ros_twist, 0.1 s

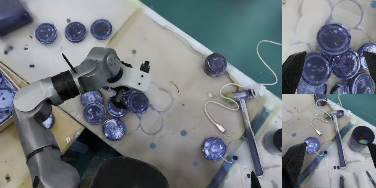R 165 -281 189, 76 31 -57, 36 -93 -3, 82. L 265 83 76, -14 -40 -90, -99 3 14, 77. Camera 91 1 973, 20 6 -98, 30 -95 0

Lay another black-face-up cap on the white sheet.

right_twist: {linear: {x: 0.000, y: 0.000, z: 0.000}, angular: {x: 0.00, y: 0.00, z: 0.00}}
right_gripper: {position: 0.082}
left_twist: {linear: {x: -0.005, y: -0.003, z: -0.023}, angular: {x: 0.02, y: 0.02, z: -0.03}}
left_gripper: {position: 0.078}
